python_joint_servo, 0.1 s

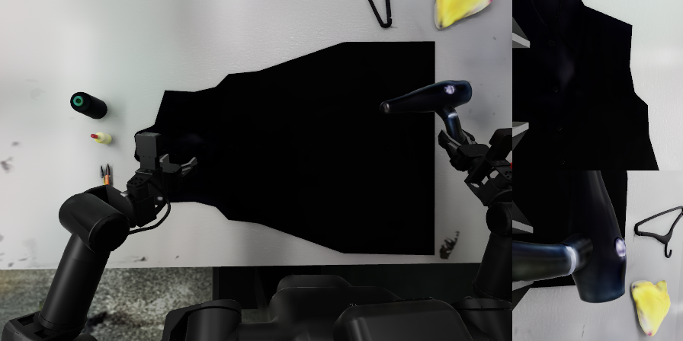R joints 21 -36 -29 -126 -37 64 9, 399 -441 164, 71 3 -71, 9 -100 4, 44. L joints 43 61 35 -129 99 58 26, 309 336 163, 43 -25 -87, -10 -97 23, 72. Camera 287 202 968, 0 -9 -100, 2 -100 9
right.servo_j([0.365, -0.621, -0.504, -2.195, -0.637, 1.116, 0.151])
right.gripper.move(0.044)
left.servo_j([0.749, 1.062, 0.612, -2.258, 1.734, 1.004, 0.446])
left.gripper.move(0.072)

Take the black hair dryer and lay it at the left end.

right.servo_j([0.355, -0.646, -0.445, -2.229, -0.637, 1.122, 0.154])
right.gripper.move(0.000)
left.servo_j([0.709, 1.084, 0.546, -2.276, 1.723, 0.958, 0.434])
left.gripper.move(0.076)
